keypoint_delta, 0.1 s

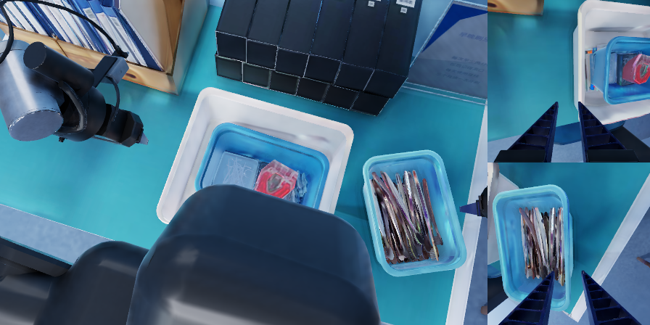R 412 870 172, -32 93 18, 95 30 13, 38. L -192 838 291, 35 93 12, 91 -30 -30, 30. Camera 1032, 0 96 28, 100 0 0

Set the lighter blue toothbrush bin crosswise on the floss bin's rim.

R488534507500500499500500499 L500500500500500500500500500
